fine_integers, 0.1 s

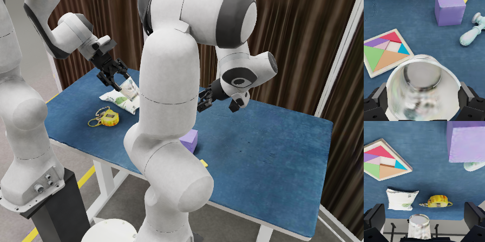R 446 -108 170, -5 73 -68, -99 -11 -4, 85. L 430 210 158, 5 -73 -68, -100 -6 0, 70. Camera -407 -507 856, 68 36 -64, 48 -88 1
44595,-10788,17032,-18485,16290,7626,8497,42967,21022,15842,18025,-16901,7813,7020

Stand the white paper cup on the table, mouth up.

43190,-10958,16525,-19284,16949,6712,8467,41535,23952,15293,18780,-17580,6844,3002
